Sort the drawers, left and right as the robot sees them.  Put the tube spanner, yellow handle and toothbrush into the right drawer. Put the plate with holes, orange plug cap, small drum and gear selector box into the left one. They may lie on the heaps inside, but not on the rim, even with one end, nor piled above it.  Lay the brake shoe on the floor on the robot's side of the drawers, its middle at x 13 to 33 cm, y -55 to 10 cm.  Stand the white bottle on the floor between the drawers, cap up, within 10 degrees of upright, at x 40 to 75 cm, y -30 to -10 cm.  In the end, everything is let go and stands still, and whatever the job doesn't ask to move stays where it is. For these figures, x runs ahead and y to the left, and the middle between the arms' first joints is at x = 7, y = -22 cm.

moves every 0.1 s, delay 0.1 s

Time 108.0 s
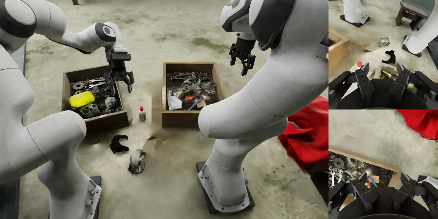C546 R584637439499600497532497405085e564535329 L450657425521563426417471452070e389560379

R453513476504489500500 L473496479505484510500
R452513476504489500500 L471497479505484510500
R452513475504489500500 L471497479505485510500
R452512474504489500500 L472498479505485509500
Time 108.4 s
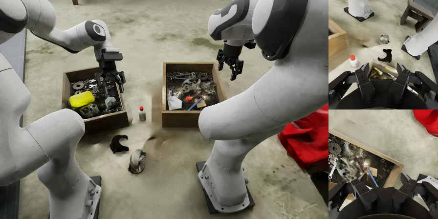C546 R571641435501600497543497410085e565536325 L441655422524569431426467441070e391551369

R451513474503489501500 L472498479505485509500
R451513473503489502500 L472498480506485508500
R451513474503489502500 L472499480506486508500
R451514473503489503500 L471499480506486509500
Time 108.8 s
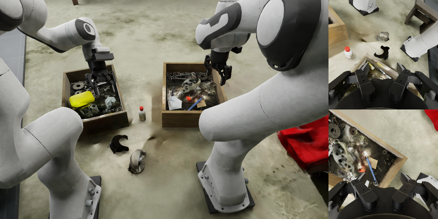C546 R557645431502600497554496416085e566537322 L432652419527573438437465431070e396543358

R451514472503489503500 L470499480506486509500
R452514472503489503500 L470500481506486509500
R453514471503489503500 L469500481507486509500
R454514470503489503500 L469501481507485510500
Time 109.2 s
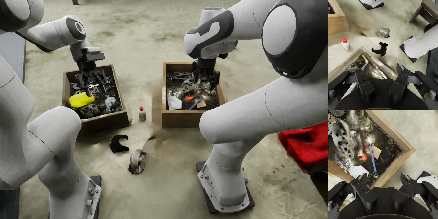C546 R543650426502600498565497424085e567537321 L423650416529578444447465423070e406538349

R456514470502488503500 L468501482506485510500
R457514469502489503500 L467501482506485510500
R458514468502489503500 L467500483507485509500
R459514468502489503500 L467500483507486508500
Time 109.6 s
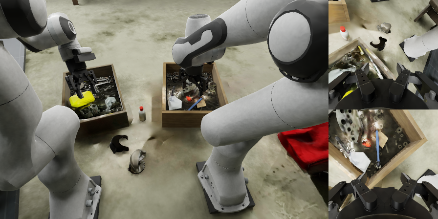C546 R530654420502600498575497433085e568537322 L415649412528583452460465416070e418535342

R460515467502490502500 L467501483507485508500
R460516466502492502500 L467501483507485509500
R462517467501493502500 L468501484507485509500
R463518466501493502500 L468501484507485508500e531503480
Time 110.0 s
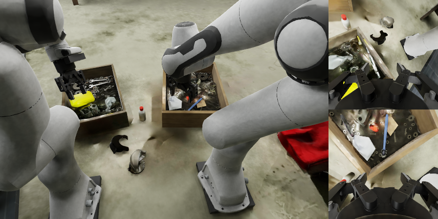C546 R517657412502600500582498442085e570537323 L405647409527587459472466410070e427535337

R464519466500493502500 L467500484507485508500e529504482
R465521466500493501500 L468500484507485508500
R466522465500493501500 L470500484507485507500
R467523464499493501500 L471500484507485508500
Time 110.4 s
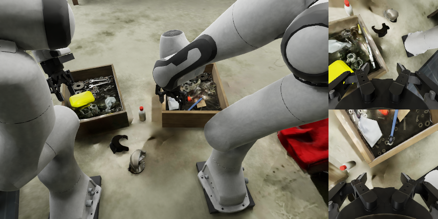C546 R506660404501600501587500450085e570537324 L395645406525591467485470406070e433536333

R469523463499493501500 L471501484507485508500
R471522461499493501500 L470500484507485508500
R473522460499492501500 L469500484507484508500
R475521459499492500500 L469500484507484508500
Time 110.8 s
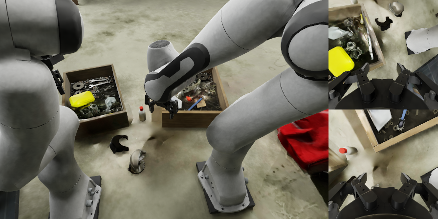C546 R495665394500600501591500459085e567536328 L387643403521594474497474403070e438537330

R476521458499492500500 L468500484507484508500
R477521458499492500500 L469500484507483508500
R478521458499492501500 L469500484506483508500
R478521458499491501500 L469500484506483508500e515505493
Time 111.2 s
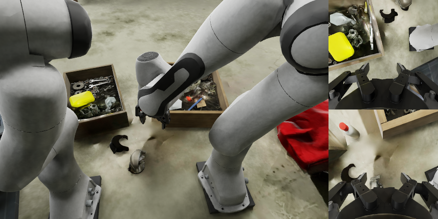C546 R487669382501600501595499469085e564535331 L377641400517597481509480402070e442538328

R478520458499491501500 L469500485506482508500e513505493
R478520459499492500500 L470500485506483508500
R476520459499491500500 L469501483506483508500
R475519461498490500500 L469501482505483508500
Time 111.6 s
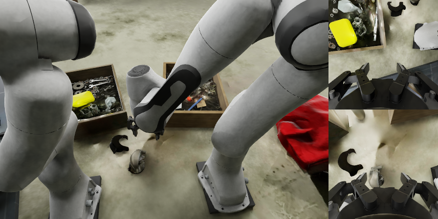C546 R480674370501600502598500480085e560534334 L368640398513599489522487403070e444539327

R477518464498490500500 L471501482505484508500
R482516472498492500500 L477501484504486507500
R487517479498496500500 L479501485503487507500
R491517486 L481502486503487506500
